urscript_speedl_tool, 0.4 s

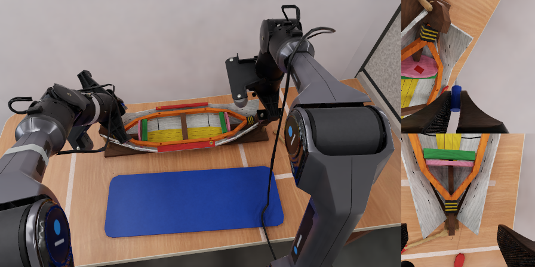R 143 529 448, -1 99 12, -12 -12 99, 99. L -188 500 414, 15 75 64, -54 -48 69, 10. Camera 646, 0 83 56, 100 0 0

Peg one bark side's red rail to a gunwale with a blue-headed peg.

speedl(in_tool([0.000, 0.000, 0.000, 0.00, 0.00, 0.00]), a=5) # right
rq_move(0) # right
speedl(in_tool([-0.111, -0.012, 0.114, 0.76, -0.04, -0.48]), a=5) # left
rq_move(255) # left
